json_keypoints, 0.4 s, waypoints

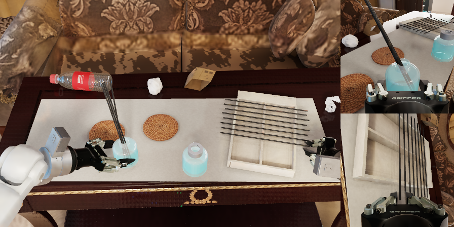R 685 -357 41, 78 15 -61, 62 -15 77, 16. L 673 143 34, 51 -70 -50, -81 -58 0, 68. Camera 8 -3 886, 69 2 -72, 1 -100 -2
{"right": {"points": [591.5, -374.7, 113.4, 674.1, -354.1, 27.0, 696.3, -359.2, 54.2]}, "left": {"points": [612.0, 227.8, 93.8, 637.5, 117.8, 34.0, 708.8, 169.2, 34.4]}}

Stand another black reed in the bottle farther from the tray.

{"right": {"points": [594.8, -373.7, 110.5, 681.8, -355.5, 29.2, 694.4, -358.3, 44.5]}, "left": {"points": [612.1, 227.7, 94.1, 641.6, 120.7, 34.1, 704.7, 166.2, 34.3]}}
